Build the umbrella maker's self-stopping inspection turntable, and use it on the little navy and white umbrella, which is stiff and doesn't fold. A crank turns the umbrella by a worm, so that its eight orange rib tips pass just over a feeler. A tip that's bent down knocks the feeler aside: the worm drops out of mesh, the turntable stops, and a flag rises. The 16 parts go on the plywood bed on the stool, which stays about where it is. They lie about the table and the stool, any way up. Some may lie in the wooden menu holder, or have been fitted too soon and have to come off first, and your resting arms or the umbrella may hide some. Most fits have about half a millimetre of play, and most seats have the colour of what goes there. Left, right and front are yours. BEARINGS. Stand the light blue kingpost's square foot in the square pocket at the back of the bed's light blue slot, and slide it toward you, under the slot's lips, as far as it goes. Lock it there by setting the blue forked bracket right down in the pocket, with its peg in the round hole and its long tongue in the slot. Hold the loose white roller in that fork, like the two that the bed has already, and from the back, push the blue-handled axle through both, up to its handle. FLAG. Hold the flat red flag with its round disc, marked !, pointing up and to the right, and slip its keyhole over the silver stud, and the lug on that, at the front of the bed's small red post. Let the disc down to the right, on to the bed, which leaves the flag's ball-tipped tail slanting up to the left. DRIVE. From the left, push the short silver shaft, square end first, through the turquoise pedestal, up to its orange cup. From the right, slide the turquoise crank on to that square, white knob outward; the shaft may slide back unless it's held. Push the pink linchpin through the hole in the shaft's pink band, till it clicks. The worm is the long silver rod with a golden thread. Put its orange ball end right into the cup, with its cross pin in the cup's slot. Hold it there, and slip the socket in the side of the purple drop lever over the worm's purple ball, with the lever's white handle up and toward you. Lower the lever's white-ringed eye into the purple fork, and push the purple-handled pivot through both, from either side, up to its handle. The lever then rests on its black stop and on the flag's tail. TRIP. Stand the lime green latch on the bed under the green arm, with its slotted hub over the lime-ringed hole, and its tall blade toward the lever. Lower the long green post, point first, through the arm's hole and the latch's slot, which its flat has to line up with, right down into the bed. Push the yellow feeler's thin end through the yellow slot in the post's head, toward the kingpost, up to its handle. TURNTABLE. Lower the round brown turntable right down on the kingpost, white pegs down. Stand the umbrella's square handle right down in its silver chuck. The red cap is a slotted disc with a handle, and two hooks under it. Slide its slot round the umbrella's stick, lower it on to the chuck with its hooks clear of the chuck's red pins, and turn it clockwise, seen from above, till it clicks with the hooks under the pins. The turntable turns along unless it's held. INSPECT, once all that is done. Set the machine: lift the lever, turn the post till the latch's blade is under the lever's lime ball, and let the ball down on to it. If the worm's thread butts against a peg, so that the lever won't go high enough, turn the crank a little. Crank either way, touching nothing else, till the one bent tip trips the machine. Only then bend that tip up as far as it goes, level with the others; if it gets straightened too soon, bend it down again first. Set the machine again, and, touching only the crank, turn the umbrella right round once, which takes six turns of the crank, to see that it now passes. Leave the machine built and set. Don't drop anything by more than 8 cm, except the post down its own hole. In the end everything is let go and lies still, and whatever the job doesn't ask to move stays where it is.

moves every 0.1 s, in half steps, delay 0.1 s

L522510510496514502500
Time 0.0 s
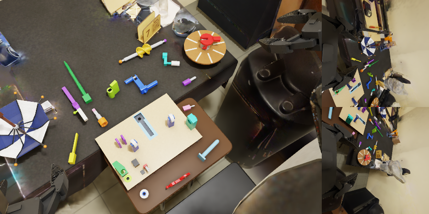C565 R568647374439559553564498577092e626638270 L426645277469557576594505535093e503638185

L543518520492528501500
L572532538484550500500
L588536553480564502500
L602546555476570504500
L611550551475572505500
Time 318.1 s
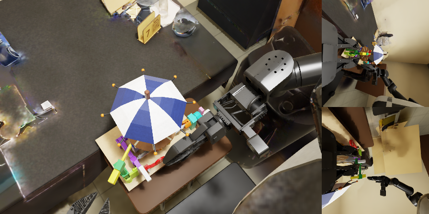C565 R501669286420524445472404498024e627615331 L466647263539526588591501459024e480586145

R587540586477524481500
R588538589478526482514
R585536592480528486514
R584536594484530487511e545472485
R585536595484530487500e541474484
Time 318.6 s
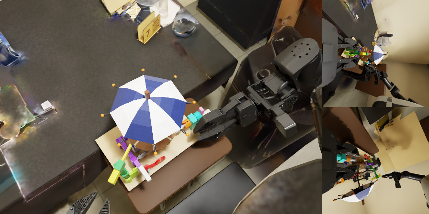C565 R522676308412524458463410525035e640606330 L466647263539526588591501459024e480586145

R582534590488530490500
R579536587492528491500
R561538570493524492500
R546542561495520493500
R513534529497510497500
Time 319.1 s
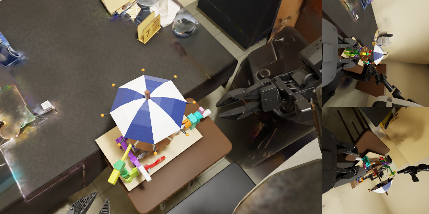C565 R540684329406527478466416542038e647602328 L466647263539526588591501459024e480586145

R486530504
R482516493
R497508497
R503504500
R503504497
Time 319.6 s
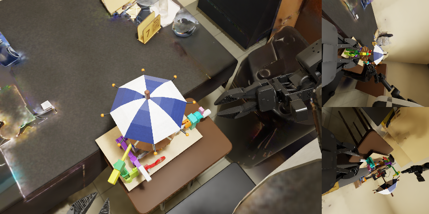C565 R539688331406527481467417544038e645605327 L466647263539526588591501459024e480586145

R503504497
R503504497
R501504498
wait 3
R480508496
R459514493500500503500
R452510489
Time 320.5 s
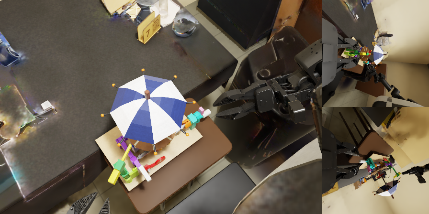C565 R537690331406528481466417544038e644606327 L466647263539526588591501459024e480586145

R458510492
R477506497500502500462
R492500501500502500462
R500500500500500500471
R500500500499500502485
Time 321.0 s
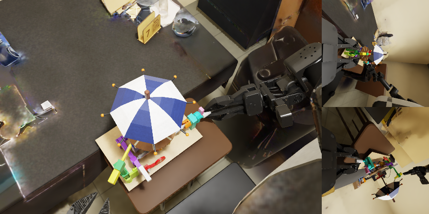C565 R530691330406527481467416543016e640610327 L466647263539526588591501459024e480586145

R500500500499500502485
R498500499500500500485
R498498499
hold
hold
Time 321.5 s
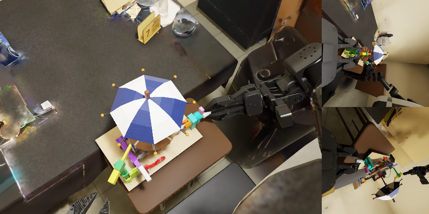C565 R530692329406527481467416544016e640610327 L466647263539526588591501459024e480586145

hold
R492498509
R486498520
R476484532
R471470539
R479450529
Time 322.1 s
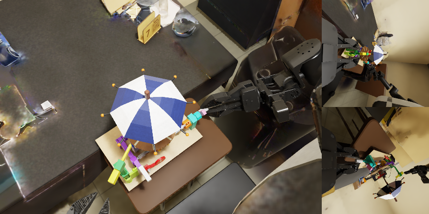C565 R527690333406527480467417544016e639610328 L466647263539526588591501459024e480586145

R490438512
R506442489
R517450475
R527470460
R532486454
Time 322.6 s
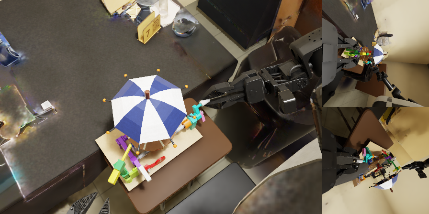C565 R528678333406527481467416544016e645603329 L466647263539526588591501459024e480586145

R532510454
R530528457
R517544473
R508556483
R495556503
